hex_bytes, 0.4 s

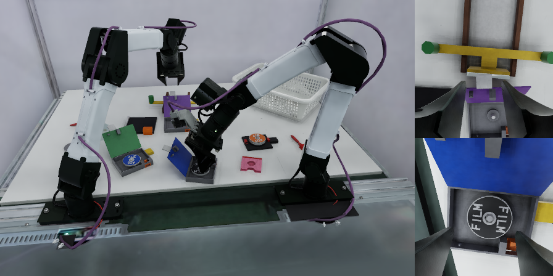R -12 559 706, -55 84 3, 9 2 100, 72. L -134 468 1075, -7 71 70, 99 -1 11, 45. Camera 607, 0 56 83, 100 0 0

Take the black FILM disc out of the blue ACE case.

8017FD80680B8097F634F80080080080080080080B
